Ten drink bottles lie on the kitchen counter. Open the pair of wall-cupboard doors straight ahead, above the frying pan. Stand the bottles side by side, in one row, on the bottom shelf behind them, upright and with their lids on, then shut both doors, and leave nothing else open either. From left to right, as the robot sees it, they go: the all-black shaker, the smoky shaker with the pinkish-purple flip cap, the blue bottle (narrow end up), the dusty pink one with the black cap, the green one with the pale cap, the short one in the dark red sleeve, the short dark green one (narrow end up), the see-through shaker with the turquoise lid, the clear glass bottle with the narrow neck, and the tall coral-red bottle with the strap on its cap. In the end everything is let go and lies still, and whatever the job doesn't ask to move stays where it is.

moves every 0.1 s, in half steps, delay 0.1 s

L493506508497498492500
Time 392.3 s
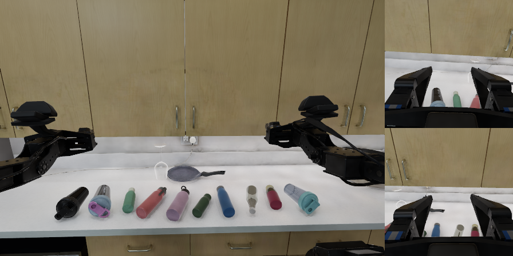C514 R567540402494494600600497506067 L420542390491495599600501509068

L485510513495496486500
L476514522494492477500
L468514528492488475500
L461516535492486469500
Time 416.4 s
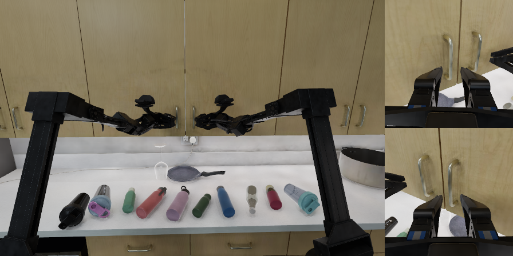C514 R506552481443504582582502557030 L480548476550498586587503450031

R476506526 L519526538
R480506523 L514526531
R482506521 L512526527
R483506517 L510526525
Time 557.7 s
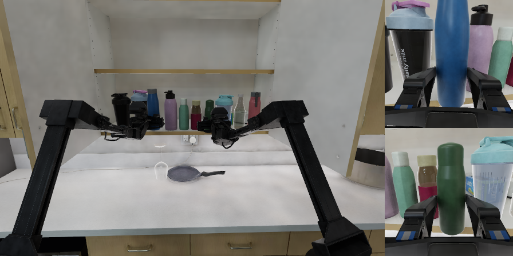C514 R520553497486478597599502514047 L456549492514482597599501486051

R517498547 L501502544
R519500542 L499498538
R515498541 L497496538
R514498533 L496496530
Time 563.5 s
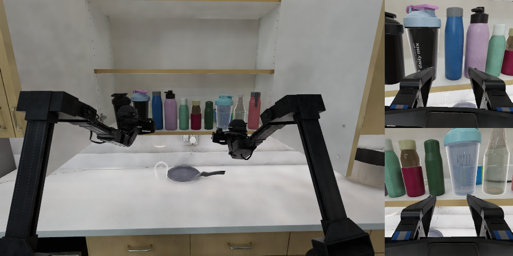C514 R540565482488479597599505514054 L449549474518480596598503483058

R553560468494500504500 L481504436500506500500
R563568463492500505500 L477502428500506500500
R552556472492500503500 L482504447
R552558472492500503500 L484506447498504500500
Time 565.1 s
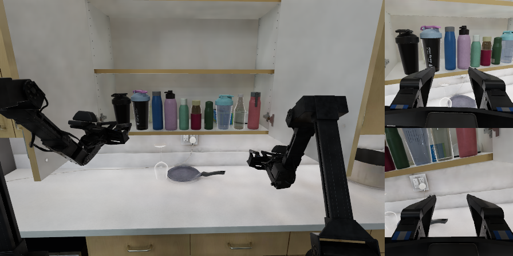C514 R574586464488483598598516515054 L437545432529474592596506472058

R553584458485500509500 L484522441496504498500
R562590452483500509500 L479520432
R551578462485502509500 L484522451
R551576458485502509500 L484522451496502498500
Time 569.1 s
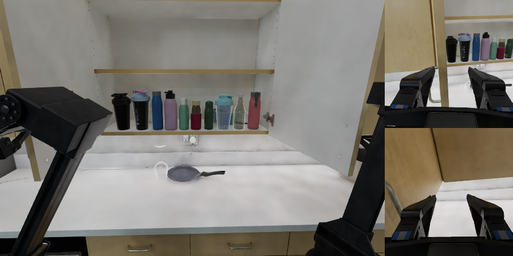C514 R643551412473491596595515528054 L391532371514480597599507487058

R500454474494500496500 L425488516486504493500
R498440468494500494500 L418486520484504493500
R504464478 L443494516490504493500
R500468478496500498500 L452494531492506493500
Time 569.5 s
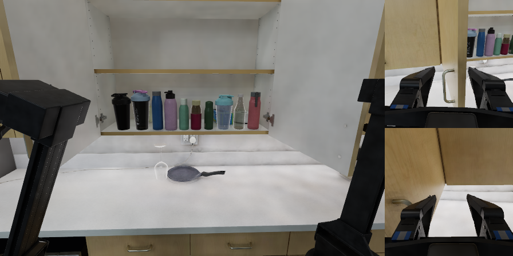C514 R641540407471495596595509529054 L382528373516488598599506484058

R496464478496500500500 L453492543490508493500
R494462475496500500500 L455494545488508493500
R496468478496500498500 L463496543490508495500
R497476482 L469500540492506495500
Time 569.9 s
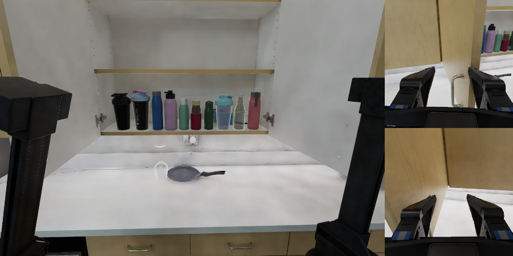C514 R638532404470499595595505530054 L377525379521494598598506479058

R501482486498502502500 L475502538494506494500
R503490488496502502500 L477504534494504494500
R511500493 L480506525496502494500
R510504495498502506500 L480508521498502494500
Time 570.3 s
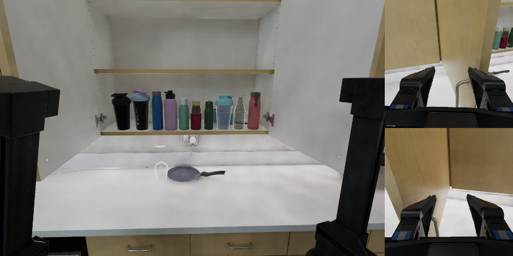C514 R635527402469501595595502531054 L376524383524498597597506476058

R512504495500502506500 L480508521499502492500
R511502493500502506500 L482508523499502492500
R511500493498502506500 L482508523497502492500
R511500493498502506500 L482508523496502494500
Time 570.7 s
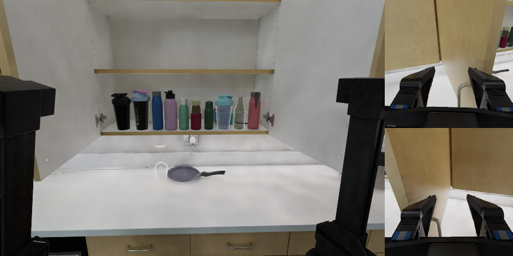C514 R634525401469502595595501531054 L376523385525499597597506475058

R513504493498502506500 L482508521498502494500
R516510497499502508500 L485508517501500492500
R518512499499502508500 L485512513501500492500
R520514499499504508500 L485510511501500492500
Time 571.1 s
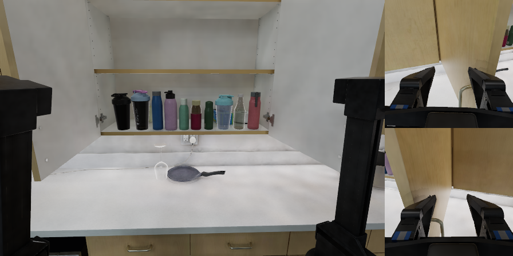C514 R633524400468503595595500532054 L375523387526500597596506474058

R520514499499504508500 L483510511501500492500
R520514499499504510500 L485510511501500492500
R522516500499504510500 L485510511501500492500
R520516501499502508500 L489506507500500494500
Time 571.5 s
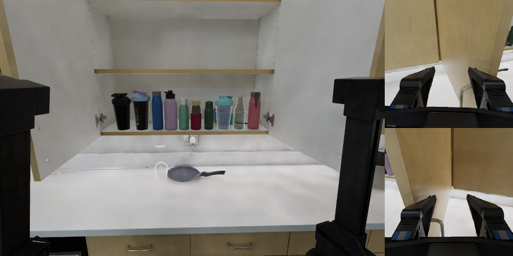C514 R633524399469503595595501531054 L374524387526500596596504474058

R514514501500500506500 L492502503
R508508503 L496502502
hold
hold
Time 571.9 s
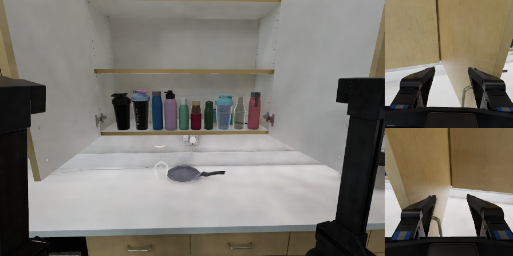C514 R635525400469503595595503531054 L373524388526499597596503474058

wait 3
R486500497 L512500501
R474500496 L524500502500502500500
R454498493500498500500 L542500503500506500500
R440498492 L550500502500506500500
R428498491502496498500 L560502502500508500500
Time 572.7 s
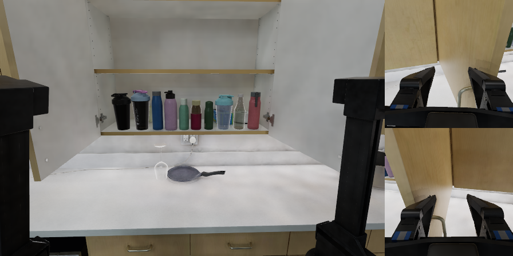C514 R632526399469502595595504531054 L377524389528499596596503472058

R420500492 L566502503500508500500
R410500493500494498500 L576502508500510500500
R404502497500492500500 L579502510500510498500
R424502500500492500500 L560504506500508498500
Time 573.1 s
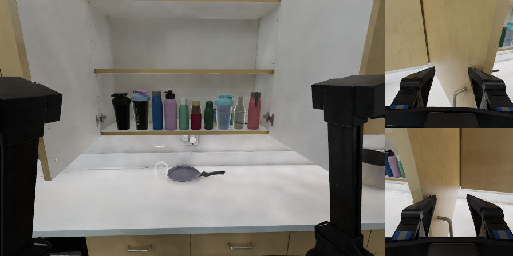C514 R618525397468502595595503532053 L389524390533499595594503467058

R425504505500490500500 L558504508500510498500
R419506506500488502500 L561506511498510500500
R417506506498486502500 L563504513498510500500
R411506509498484502500 L565504517500510500500
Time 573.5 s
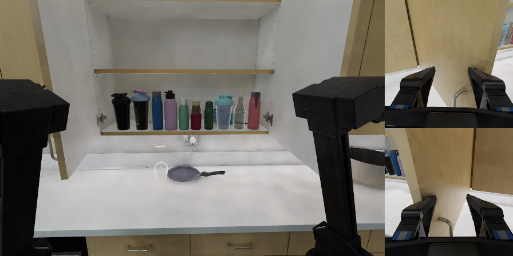C514 R606524397463502593593503537053 L399523392538499593593504462058

R409506513498484502500 L567506519500512498500
R407508515498484502500 L569506519500512498500
R435508511500488502500 L547508512498508498500
R437510513500488502500 L545506513498508498500
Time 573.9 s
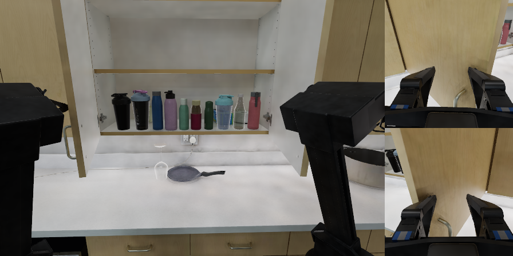C514 R592524399455502589589502545053 L410523395544499590590504456058

R430510519498488502500 L549508518498508498500
R422508520498486502500 L557508520498510498500
R418508524498484502500 L562506525498512498500
R414508526500484502500 L568506529498512498500
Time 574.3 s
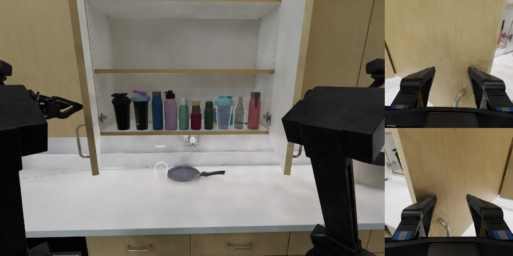C514 R581524402450502587587502550053 L418523398548499587587503452058

R434508521498488502500 L552508524498510498500
R434508523498488502500 L554506526500508500500
R430510527498486504500 L556506530
R446510522498488504500 L542506523
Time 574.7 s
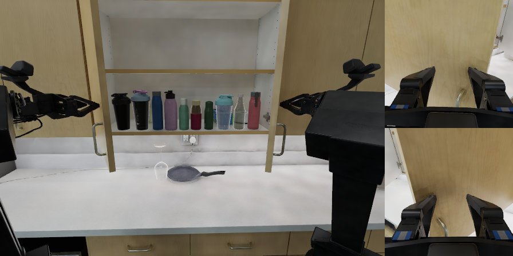C514 R570524406444502583583502556053 L428523403553498585585503448058

R442510524498492502500 L548506526
R440512530498494502500 L550508532
R429512537 L563506541
R425512537 L567508547500502500500
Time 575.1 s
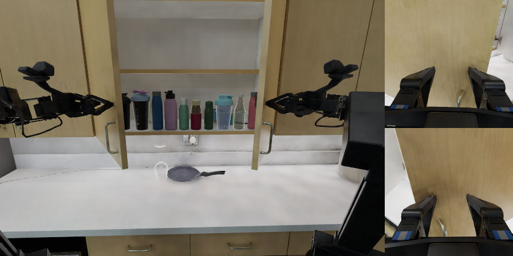C514 R561524410442502581581502558053 L435523408553498585585502447058

R429512541 L566504553502502498500
R433512543498498502500 L564504557
R449508532 L547502544
R451506534502500500500 L545500545504500500500
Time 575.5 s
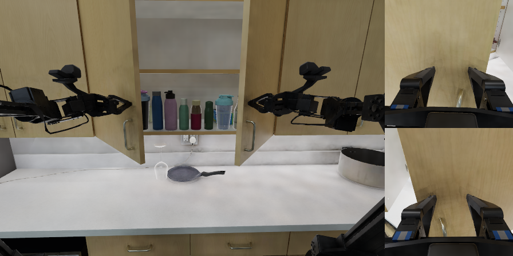C514 R548525417440502580580504560053 L448524417554497584584501446058

R449504540 L546500554
R447506540502498502500 L548500552504500498500
R440506546 L548500552
R440504554502498502500 L544500555504500498500
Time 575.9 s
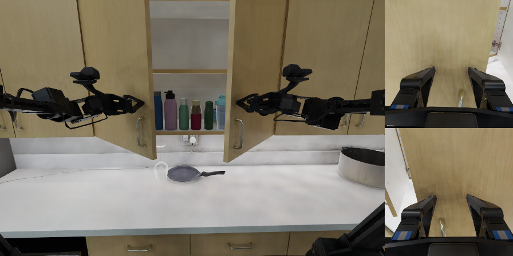C514 R542525423441500581581503559053 L454524425553495585585501447058

R436502557 L544498555
R435504559502498502500 L542498555504498498500
R437504562504500502500 L540496557
R442502556 L536494553504498498500
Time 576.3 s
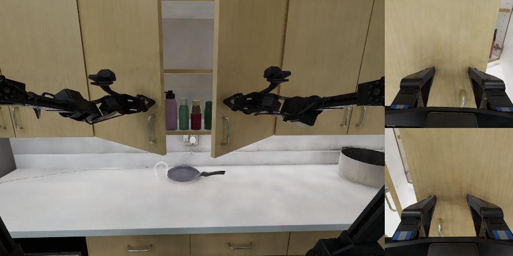C514 R532526433441498581581503559053 L462525436552493585585501448058

R444502558502500502500 L534494553506496498500
R445500562504502500500 L532494557506496500500
R452502553 L529492548506496500500
R454500555504502502500 L529494548506496500500
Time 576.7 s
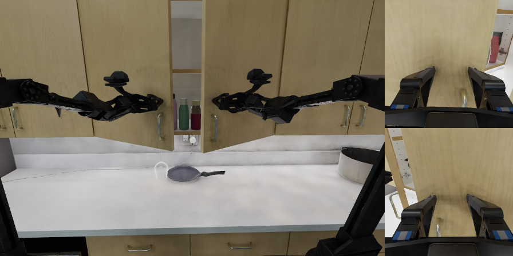C514 R524526444442496582582503558053 L467525446550491586587501450058

R455496561506504502500 L528490552506496498500
R462498547 L521490540
R462498549504502502500 L521490544506498500500
R462494559506502500500 L522486552508496501500
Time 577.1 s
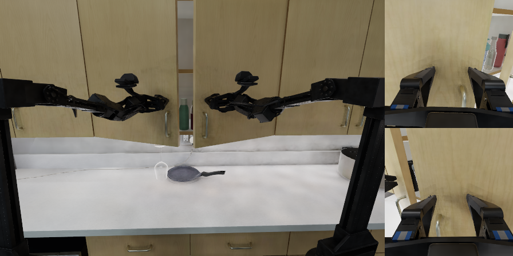C514 R518527456445493584584503555053 L472526456547489587588500452058

R459494565506502500500 L520486558508496501500
R459494563504502500500 L520486556506498500500
R466492558506502500500 L516484551506498500500
R470492554506502500500 L515484547506496500500
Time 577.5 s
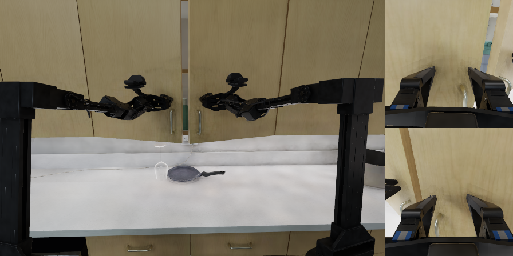C514 R513527468448491585585504552053 L475526467545488588589500455057

R476490530 L510484527506498500500
R478490524 L506482523508498501500
R478486524506500498500 L506480525508498503500
R478488520 L507478521508500503500
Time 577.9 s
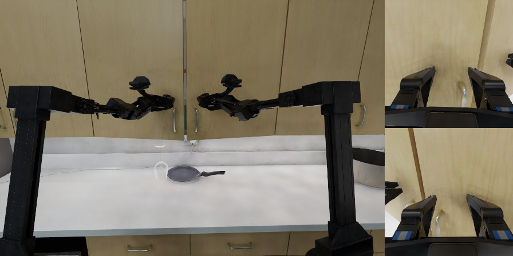C514 R512528476450490586586504551053 L476527473543486589590499457057

R481488517 L507478517506500502500
R481486515506500498500 L505478512506500502500
R481484511 L503476512506500500500
R483484507 L506478506506500500500
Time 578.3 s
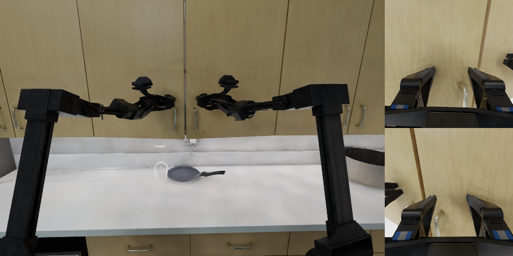C514 R511528480451489587587504549053 L476527477542486589590500457057

R484484505 L504478506506500502500
R483486507 L504478506506500502500
R485484507 L503476508506500502500
R486484505504498498500 L504476506506500502500
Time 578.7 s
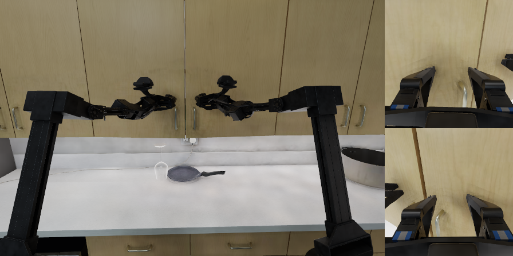C514 R510528483451489587587503549053 L477527479542485590591500458057

R488484499 L502476500506500502500
R490484493 L502478494506500502500
R491482491 L503476492506500500500
R491482491 L503478492506502502500
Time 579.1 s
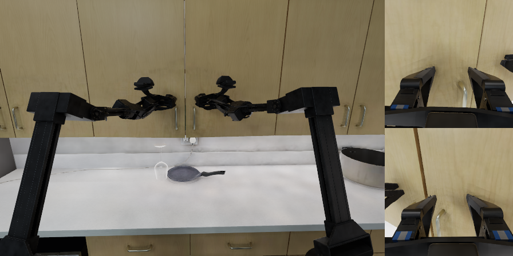C514 R510528484451489587587503549053 L477527480541485590591499458057

R491482491 L503476492506502502500
R491486491 L501478492
R491488491 L498478494
R492486493 L498480494
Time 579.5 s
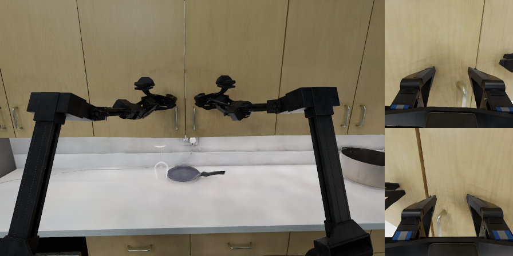C514 R509528484451489586587503550053 L477527480542485590591501458057

R498486494 L498480494
R500488496 L498484496
R502490496 L498488498
R500490496 L498494498
